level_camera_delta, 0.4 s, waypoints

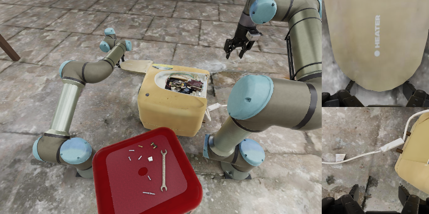R 387 489 717, 0 100 -1, -99 0 -15, 70. L -368 875 1174, 9 100 3, -30 5 -95, 80. Camera 888, -1 79 61, 100 1 0

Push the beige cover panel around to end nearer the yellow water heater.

R500500500500500500499 L525500495500500500501
